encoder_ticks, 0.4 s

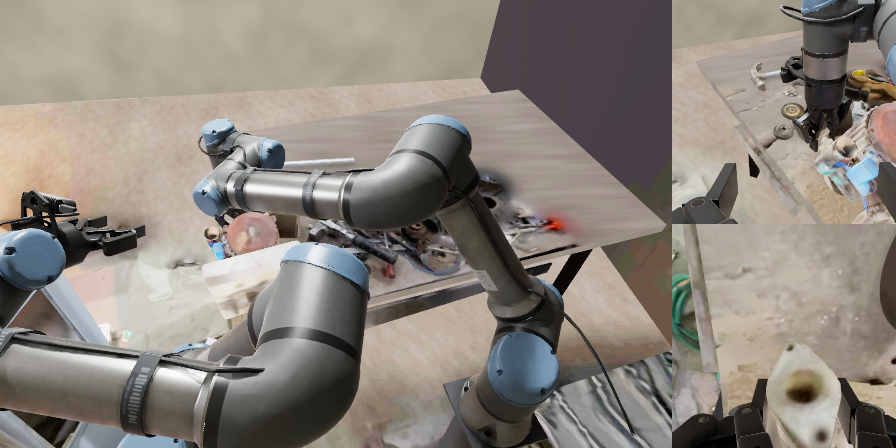R joints -42 -130 -68 -80 94 46, 555 123 98, -15 -6 -99, 1 -100 6, 45. L joints -23 -54 -124 -118 31 113, 397 340 357, 70 -54 -47, -57 -81 9, 88. Camera -256 90 953, 67 -17 -72, -25 -97 0
1568,571,1273,1134,3122,2576,45,1785,1438,634,706,2403,3332,88

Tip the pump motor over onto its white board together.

1565,561,1289,1125,3122,2572,5,1782,1392,633,640,2387,3462,88
